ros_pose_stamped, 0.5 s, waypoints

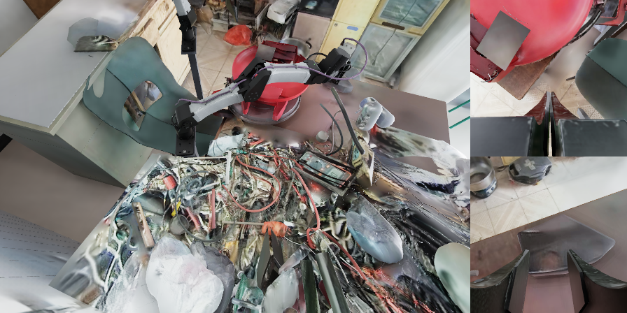R 681 -67 81, 67 66 -35, 71 -71 0, 44. L 244 109 240, 23 -74 -63, -97 -24 -8, 0. Camera 171 -829 810, 3 45 -89, 100 -7 0
right_pose: {position: {x: 0.6806, y: -0.0672, z: 0.0813}, orientation: {x: -0.758, y: -0.314, z: -0.529, w: 0.216}}
right_gripper: {position: 0.0438}
left_pose: {position: {x: 0.2443, y: 0.1090, z: 0.2401}, orientation: {x: 0.700, y: -0.570, z: 0.359, w: 0.238}}
left_gripper: {position: 0.0000}

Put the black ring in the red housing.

right_pose: {position: {x: 0.6840, y: -0.0676, z: 0.0544}, orientation: {x: -0.767, y: -0.303, z: -0.522, w: 0.218}}
left_pose: {position: {x: 0.2643, y: 0.1410, z: 0.2467}, orientation: {x: 0.715, y: -0.531, z: 0.411, w: 0.196}}
